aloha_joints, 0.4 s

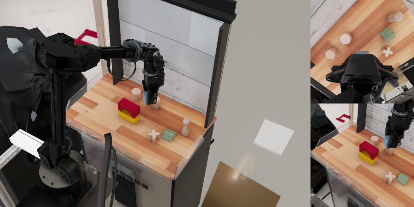R joints -6 14 19 3 59 34, 316 -41 97, 0 2 -100, -68 -74 -1, 28. Camera -285 -423 843, 58 35 -74, 52 -85 0
[-0.103, 0.239, 0.328, 0.050, 1.022, 0.587, 0.50]

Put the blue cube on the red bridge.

[-0.008, 0.178, 0.403, 0.034, 1.004, 0.384, 0.31]
